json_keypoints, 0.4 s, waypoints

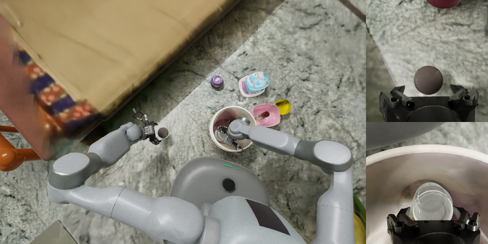R 362 73 127, -1 1 -100, 19 98 1, 85. L 235 453 162, 19 -29 -94, -83 -55 0, 92. Camera 213 280 1305, 11 5 -99, 33 -94 -1
{"right": {"points": [363.6, 72.3, 246.8, 352.1, 22.0, 126.5, 372.3, 124.6, 127.1]}, "left": {"points": [212.4, 487.1, 274.3, 188.0, 422.0, 161.7, 281.2, 483.5, 161.3]}}

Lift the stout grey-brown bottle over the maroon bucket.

{"right": {"points": [362.7, 71.9, 251.3, 350.9, 19.6, 131.2, 371.3, 125.3, 131.4]}, "left": {"points": [217.8, 477.4, 233.9, 193.9, 412.4, 121.2, 286.5, 474.1, 121.0]}}
